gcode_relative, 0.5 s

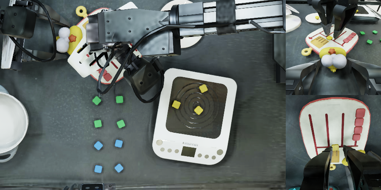R -14 -17 40, 1 4 -100, -68 73 2, 18. L -9 59 18, -14 -87 -47, -99 14 5, 54. Camera -114 -1 884, 0 -11 -99, 0 -99 11

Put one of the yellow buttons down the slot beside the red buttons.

T1 G91 G1 X0.5 Y0.1 Z-0.5 A0.0 B0.0 C0.0 S17.7
T2 G91 G1 X0.0 Y0.0 Z0.0 A0.0 B0.0 C0.0 S14.3
